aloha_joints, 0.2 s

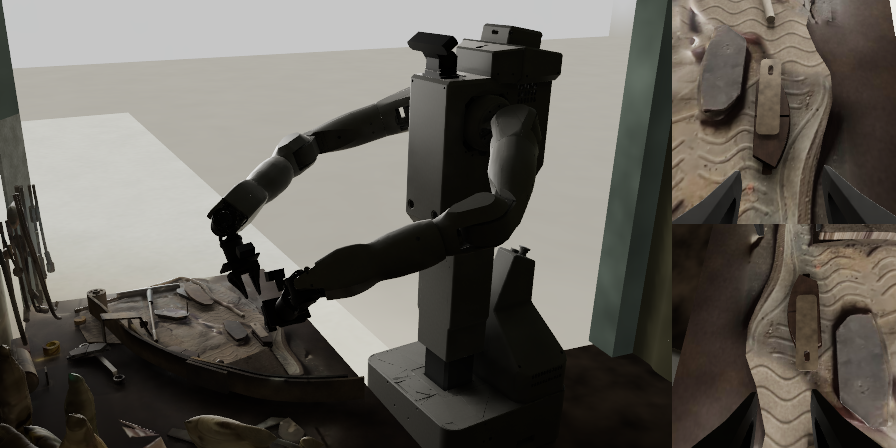R joints -70 -23 85 58 -41 -20 60, 707 46 85, -9 69 -72, 99 0 -12, 33. L joints 69 44 -86 -61 38 0 66, 709 205 73, 0 -70 -72, -100 0 0, 49. Torso joints -466. Base. Camera 1309 1591 876, -45 -82 -34, -88 48 0
[1.203, 0.765, -1.504, -1.063, 0.669, 0.008, 1.144, 0.55, -1.223, -0.409, 1.492, 1.018, -0.708, -0.342, 1.041, 0.37, -0.466, 0.000, 0.000, 0.000]

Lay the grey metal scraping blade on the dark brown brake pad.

[1.203, 0.774, -1.504, -1.069, 0.669, 0.009, 1.148, 0.56, -1.223, -0.409, 1.492, 1.018, -0.708, -0.342, 1.041, 0.38, -0.466, 0.000, 0.000, 0.000]
